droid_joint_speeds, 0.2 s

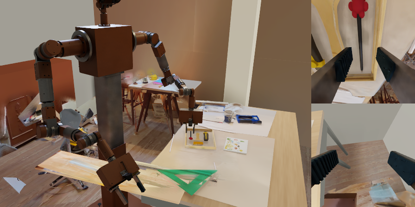R joints 110 -78 -85 -79 16 53 -7, 601 -396 147, 75 0 -67, -2 -100 -1, 88. L joints -87 -59 125 -109 -23 87 18, 328 429 43, -1 0 -100, -84 -54 0, 41. Torso joints 457. Base. Camera 1259 -1034 873, -61 72 -34, 76 65 0

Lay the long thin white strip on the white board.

[0.00, 0.00, 0.00, 0.00, 0.00, 0.00, 0.00, 0.00, -0.01, 0.05, -0.02, -0.20, -0.04, 0.13, -0.06, 0.43, 0.000, 0.000, 0.000, 0.00]
